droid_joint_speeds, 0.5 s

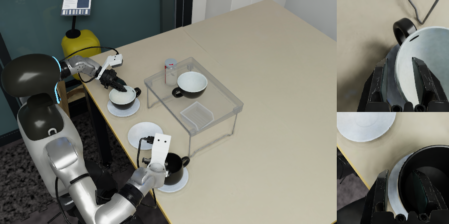R joints -8 -69 7 -20 55 43 36, 270 -154 79, 44 65 -62, 76 -64 -13, 28. L joints -22 64 -10 9 -52 43 -37, 339 230 62, 63 -49 -60, -48 -86 20, 27. Camera -50 -730 1020, 36 58 -73, 85 -52 1

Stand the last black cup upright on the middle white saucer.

[-0.18, -0.19, -0.24, -0.08, 0.31, 0.21, -0.08, 0.66, 0.09, 0.25, 0.21, -0.16, -0.20, 0.18, -0.05, 0.66]
